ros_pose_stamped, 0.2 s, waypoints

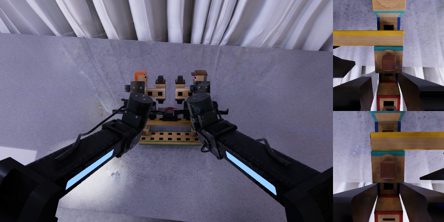R 458 -98 107, 74 -1 -67, 1 100 0, 31. L 458 94 107, 74 -1 -67, 1 100 -1, 31. Camera 150 -6 709, 42 3 -91, 2 -100 -2
right_pose: {position: {x: 0.4575, y: -0.0979, z: 0.1074}, orientation: {x: 0.006, y: 0.915, z: 0.000, w: 0.404}}
right_gripper: {position: 0.0311}
left_pose: {position: {x: 0.4582, y: 0.0939, z: 0.1075}, orientation: {x: 0.003, y: 0.913, z: -0.005, w: 0.407}}
left_gripper: {position: 0.0312}

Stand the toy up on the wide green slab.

right_pose: {position: {x: 0.4725, y: -0.0976, z: 0.1374}, orientation: {x: 0.008, y: 0.859, z: -0.006, w: 0.512}}
right_gripper: {position: 0.0172}
left_pose: {position: {x: 0.4742, y: 0.0922, z: 0.1395}, orientation: {x: 0.002, y: 0.857, z: -0.005, w: 0.515}}
left_gripper: {position: 0.0177}
